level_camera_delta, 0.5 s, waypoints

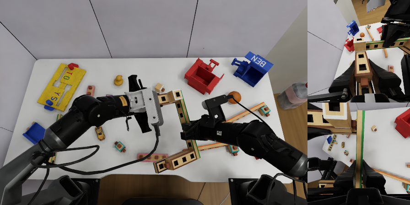R 85 612 184, -57 74 35, 81 45 37, 15. L -12 552 245, 65 65 38, 25 29 -92, 31. Camera 854, -3 92 40, 100 4 0

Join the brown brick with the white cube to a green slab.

R496487498501500504485 L501497500501501500469
